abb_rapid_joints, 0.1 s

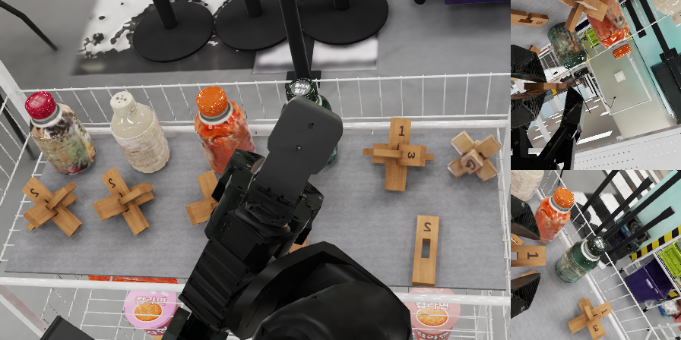R joints -20 -20 42 -104 -79 11 -64, 568 -51 138, 78 7 -62, -27 -86 -44, 41. L joints -17 19 -78 -82 97 -55 -6, 508 -25 127, 94 -33 9, -22 -38 90, 8. Camera 151 -202 733, 56 24 -79, 14 -97 -19
T_ROB_R: MoveAbsJ [-20.1,-19.7,41.5,-103.6,-79.3,11.0,-64.4], vmax, fine, tool0;
T_ROB_R: g_MoveTo 41.3;
T_ROB_L: MoveAbsJ [-17.4,18.7,-78.0,-82.2,97.2,-55.2,-5.6], vmax, fine, tool0;
T_ROB_L: g_MoveTo 7.8;

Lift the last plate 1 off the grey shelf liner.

T_ROB_R: MoveAbsJ [-18.7,-21.8,41.2,-109.3,-80.4,11.5,-68.0], vmax, fine, tool0;
T_ROB_R: g_MoveTo 41.8;
T_ROB_L: g_MoveTo 0.0;
